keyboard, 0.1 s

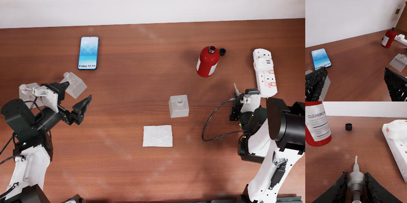R 312 873 389, -3 33 94, 100 -2 4, 23. L -237 703 330, 56 22 80, 82 -8 -56, 85. Camera 899, -1 92 39, 100 1 0

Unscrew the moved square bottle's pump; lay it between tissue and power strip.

R> f1 s1 z18 L> a16 f4 s1 q3
